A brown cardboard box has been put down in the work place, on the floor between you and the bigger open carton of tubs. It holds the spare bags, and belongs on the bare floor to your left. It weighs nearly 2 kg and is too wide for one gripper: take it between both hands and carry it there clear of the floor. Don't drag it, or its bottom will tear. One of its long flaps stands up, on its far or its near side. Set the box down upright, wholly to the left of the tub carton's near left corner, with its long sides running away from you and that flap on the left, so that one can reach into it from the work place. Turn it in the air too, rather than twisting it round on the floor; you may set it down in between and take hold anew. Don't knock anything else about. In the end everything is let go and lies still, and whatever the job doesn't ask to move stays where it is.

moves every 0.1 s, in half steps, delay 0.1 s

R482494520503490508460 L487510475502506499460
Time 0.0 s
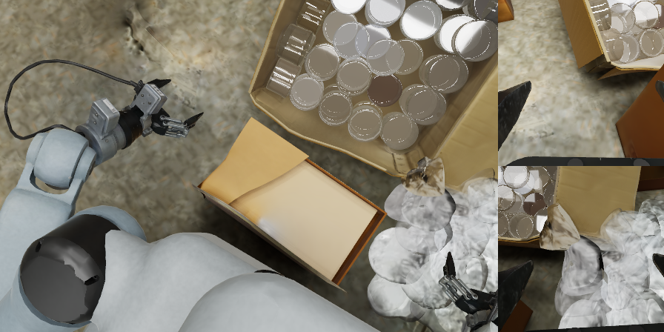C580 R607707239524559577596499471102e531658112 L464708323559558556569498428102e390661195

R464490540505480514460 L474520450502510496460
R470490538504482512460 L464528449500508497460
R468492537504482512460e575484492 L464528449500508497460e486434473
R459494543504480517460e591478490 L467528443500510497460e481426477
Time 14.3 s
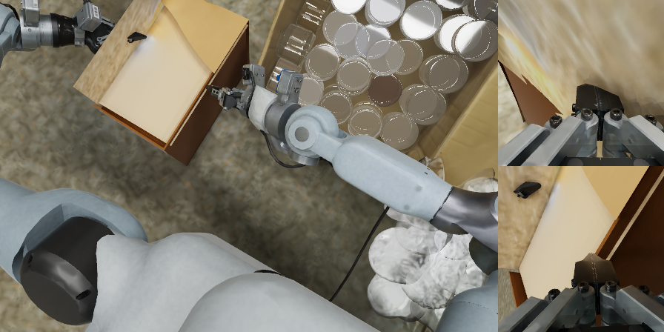C580 R469719333429552547567571523000e595658246 L437717362588545516522491403000e370633276

R512508506 L504502495
R498490511 L505502497
R502498503 L495506496
R503500505 L495506496
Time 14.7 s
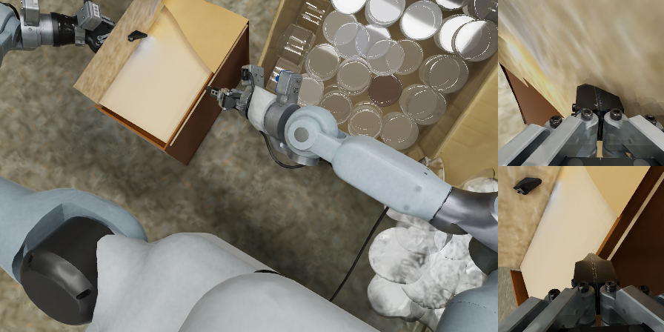C580 R470719333429552547567571523000e595658246 L437716362588545516522491403000e370632276

R502500503 L495506496
L495506496
L495504496
L496504498
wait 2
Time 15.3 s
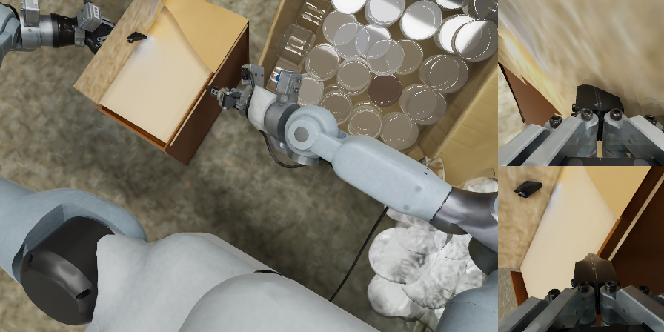C580 R470719333429552548567570523000e595658245 L437717362588545515522491403000e370633276

hold
R510498493 L482498510
R518494487 L468494517
R524496478501502502500 L452496529
R525498473 L445500533500498503500
R518524470501502502500 L450526530
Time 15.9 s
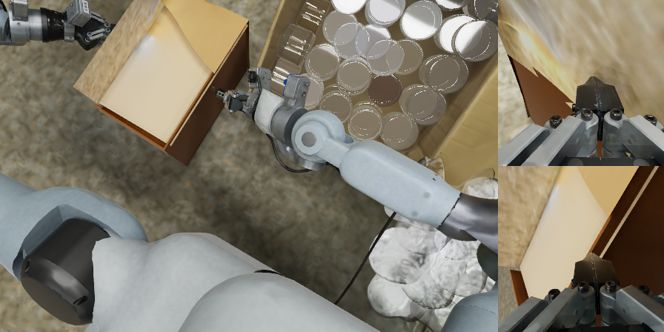C580 R474719331430552549567570522000e598658242 L430716365588546514521491403000e372635278

R510542473e504538463 L461546525
R501536477e498536472 L480536514
R499534488 L494528512500496500500e512522506
R496532498501502502500 L500532503e510518508
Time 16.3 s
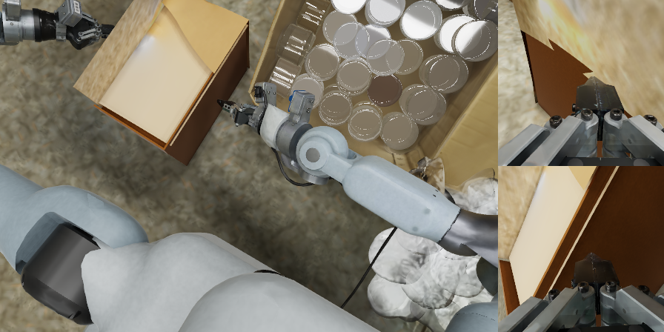C580 R476725327430551550567571522000e599663237 L424723368587547515522490403000e376645280

R497538495 L500540497
R493534490 L502534499
R495522496 L501520502
R495518496e491518491 L503516500
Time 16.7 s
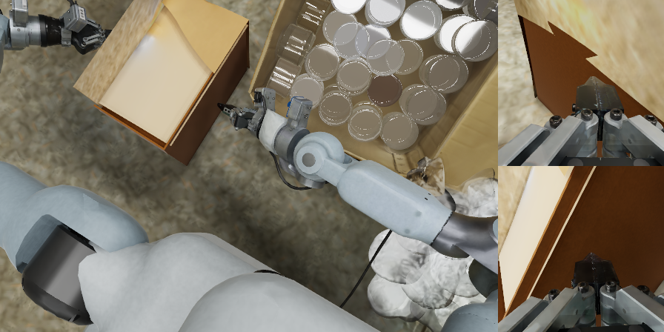C580 R476731327430551551567571522000e598666236 L424730368587548515522490403000e378649281

R494514499e492520489 L503516498
R493512497 L505516497e501498502
R494510499501500502500 L505514497e500496503
R494510499 L502514496
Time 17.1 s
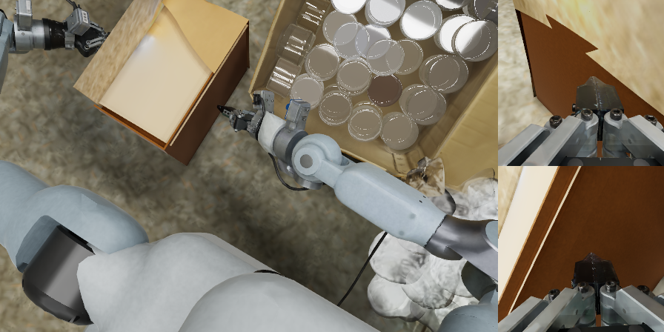C580 R475734327430550551567571522000e596668234 L424733367587547515522490403000e379651282

R495512496 L502512499
R495510496 L504512499
R496506498 L504508499
R496502498
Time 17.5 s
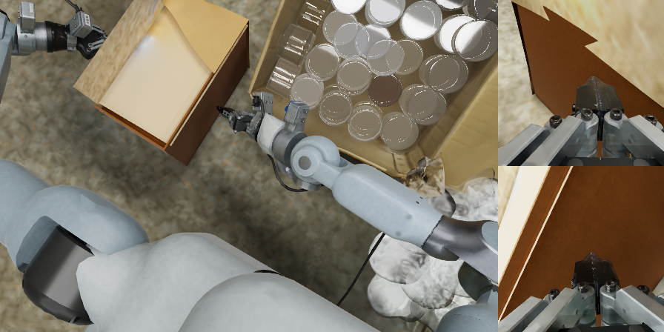C580 R475736327430550551567571522000e595669234 L425735367587547515522490403000e379652282

R496500498
R496500498
R496500498
R496500498
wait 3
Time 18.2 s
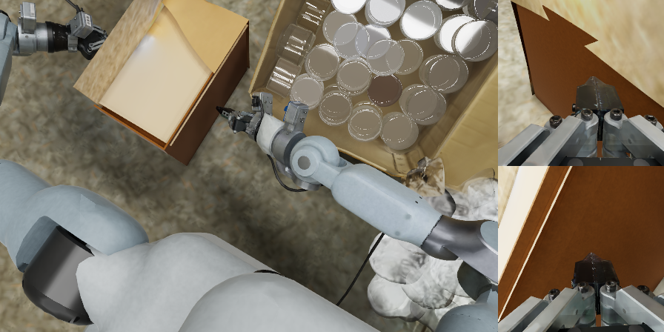C580 R475736327430550551567571522000e595670235 L425735367587547515522490403000e380652283

hold
R495504513 L512500504
R492508527 L526500506
R492510535 L539496507
R495512538 L539496507
R498506526 L524496503
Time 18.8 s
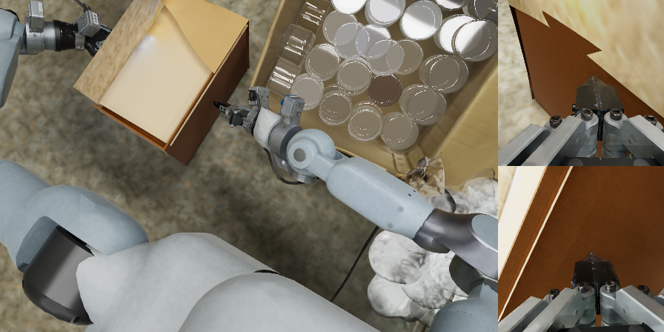C580 R473738331430550551567571523000e592670237 L429735369587547516523490403000e380652283

R496492512e490510497 L515494497e491480501
R492482506e495510493 L511494495e487476499
R491482504 L509498491
R491484501 L509498491
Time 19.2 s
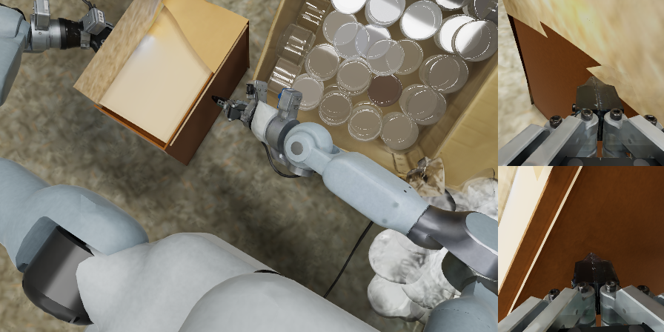C580 R472736334430550551567571522000e590672238 L432734369587547516523491403000e379649283

R493486500 L508496494
R491484501 L508494494
R492486503 L508494494
R492486503 L507494495
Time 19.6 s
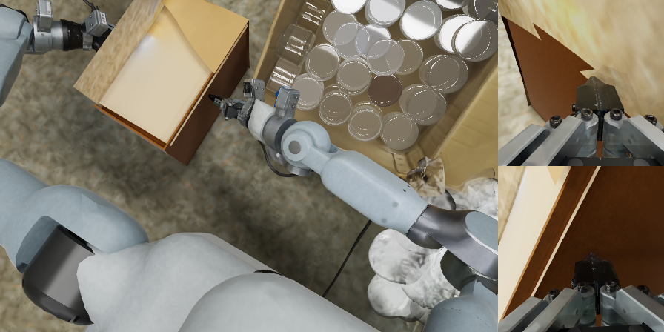C580 R470734334430550551567571522000e589672238 L433734368587547516523491403000e378648283

R492486503 L509494496
R495488503e497508495 L509494496
R498492501e497508492 L509494496
R498494501 L509494496
